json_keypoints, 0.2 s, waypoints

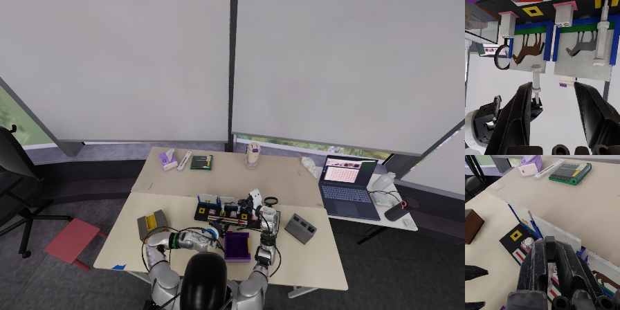R 388 -92 204, 54 74 -39, 69 -66 -29, 9. L 300 -25 153, 75 -46 -47, 47 88 -12, 38. Camera -56 -62 1019, 67 3 -74, 8 -100 3
{"right": {"points": [322.5, -180.5, 250.9, 377.9, -82.0, 208.2, 397.7, -101.0, 199.7]}, "left": {"points": [209.4, 30.5, 208.5, 313.4, 0.5, 149.1, 286.3, -50.5, 156.0]}}

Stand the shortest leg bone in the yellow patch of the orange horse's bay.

{"right": {"points": [319.4, -163.1, 226.6, 356.0, -54.7, 189.1, 371.0, -64.7, 180.3]}, "left": {"points": [209.5, 30.6, 208.6, 313.2, 0.1, 149.2, 286.6, -50.0, 156.0]}}
